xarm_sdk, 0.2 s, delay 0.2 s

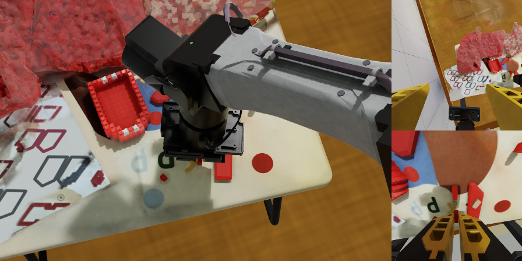R 251 -11 31, -3 1 -100, -6 -100 -1, 5. L 273 359 315, 48 2 -87, 2 -100 -1, 94. Camera -2 4 703, 39 -1 -92, -1 -100 1
right.set_servo_cartesian([250.6, -11.5, 31.4, -179.5, 1.5, -3.4])
right.set_gripper_position(46)
left.set_servo_cartesian([273.0, 358.8, 314.6, -179.1, -29.0, 1.0])
left.set_gripper_position(849)

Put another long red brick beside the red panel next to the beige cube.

right.set_servo_cartesian([249.2, -9.9, 31.6, -180.5, 0.1, -2.4])
right.set_gripper_position(16)
left.set_servo_cartesian([273.0, 358.8, 314.8, -179.1, -29.0, 1.0])
left.set_gripper_position(850)
